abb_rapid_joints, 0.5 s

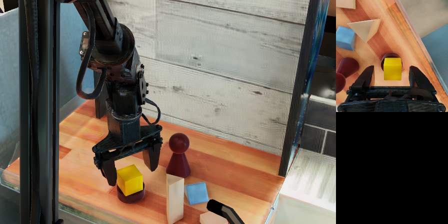R joints 23 24 26 3 38 -39, 286 122 54, 1 1 -100, -86 51 -1, 55. Camera -142 -185 513, 71 41 -57, 50 -87 0
MoveAbsJ [22.9,23.9,25.5,3.0,37.6,-38.8], vmax, fine, tool0;
g_MoveTo 54.9;

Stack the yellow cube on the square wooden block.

MoveAbsJ [23.2,27.1,25.4,4.1,35.3,-39.4], vmax, fine, tool0;
g_MoveTo 56.0;
